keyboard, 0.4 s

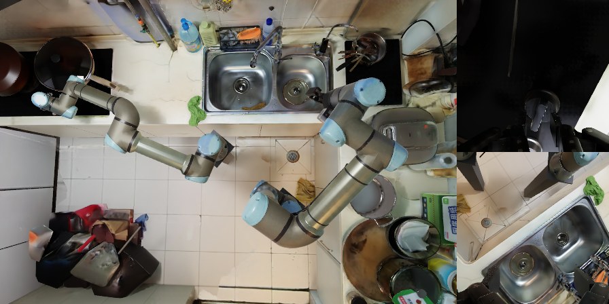R 247 1010 265, -21 96 15, -79 -26 56, 87. L -1184 1489 426, -43 89 15, 16 24 -96, 31. Camera 1530, -9 99 9, 100 9 0

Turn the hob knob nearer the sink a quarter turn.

R> x1 L> d17 r48 s14 k4 e8 j3 z26
